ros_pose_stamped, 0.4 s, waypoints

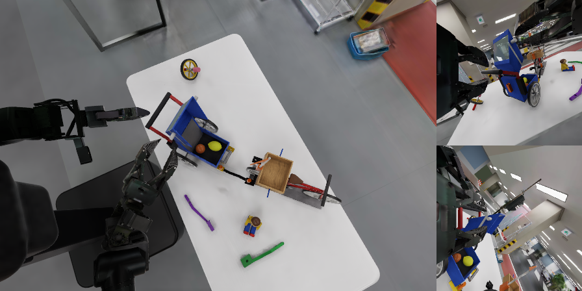R 378 30 310, 78 62 -1, 50 -64 -58, 45. L 352 174 257, 91 -13 -38, -31 39 -87, 37. Camera 449 -166 899, 10 22 -97, 91 -42 0
right_pose: {position: {x: 0.3776, y: 0.0304, z: 0.3100}, orientation: {x: -0.711, y: -0.019, z: -0.563, w: 0.421}}
right_gripper: {position: 0.0453}
left_pose: {position: {x: 0.3520, y: 0.1743, z: 0.2567}, orientation: {x: -0.428, y: 0.713, z: -0.349, w: 0.432}}
left_gripper: {position: 0.0370}

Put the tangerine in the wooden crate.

right_pose: {position: {x: 0.3426, y: 0.0175, z: 0.2671}, orientation: {x: -0.786, y: -0.100, z: -0.474, w: 0.385}}
right_gripper: {position: 0.0472}
left_pose: {position: {x: 0.3520, y: 0.1743, z: 0.2567}, orientation: {x: -0.428, y: 0.713, z: -0.350, w: 0.431}}
left_gripper: {position: 0.0378}
